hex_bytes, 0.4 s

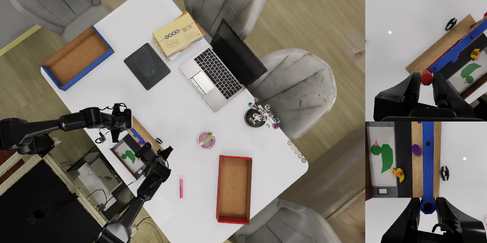R -116 970 -74, -16 97 18, 73 0 69, 23. L -252 945 68, 28 96 -3, -2 -3 -100, 17. Camera 1063, 0 100 9, 100 0 0

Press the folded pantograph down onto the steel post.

7E380A8387447B4818D277E981C8B17EE88D824FFF
